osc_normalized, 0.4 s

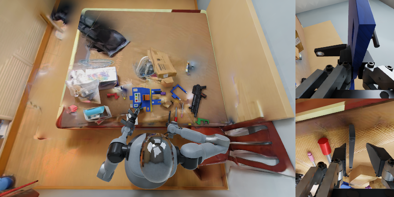R 255 -184 115, 28 -4 -96, 12 99 -1, 33. L 386 116 363, 85 -41 33, -39 -8 92, 8. Camera 68 44 1454, 32 2 -95, 8 -100 1

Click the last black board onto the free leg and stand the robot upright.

[0.000, -0.002, -0.001, -0.001, 0.000, -0.002, 0.31, -0.004, -0.001, -0.002, 0.000, 0.000, 0.000, 1.00]
